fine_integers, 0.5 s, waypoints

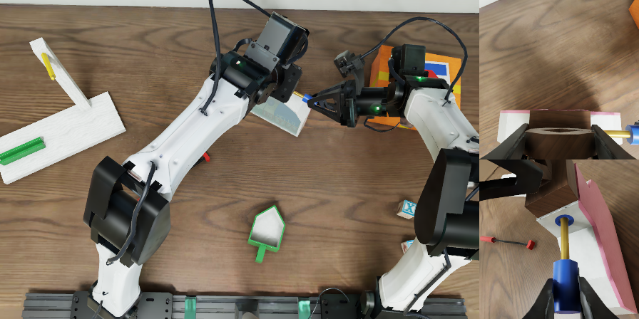R 412 -134 155, 20 88 -43, 75 -42 -51, 16. L 451 -57 199, 54 -30 -78, -49 -87 0, 40. Camera 27 30 892, 33 -1 -95, 1 -100 2
41159,-13407,15486,-19587,-7612,-7457,1566,45131,-5699,19919,27320,-7149,9502,4013

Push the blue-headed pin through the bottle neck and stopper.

41324,-13157,15414,-19520,-7688,-7549,0,45131,-5700,19920,27320,-7149,9502,0
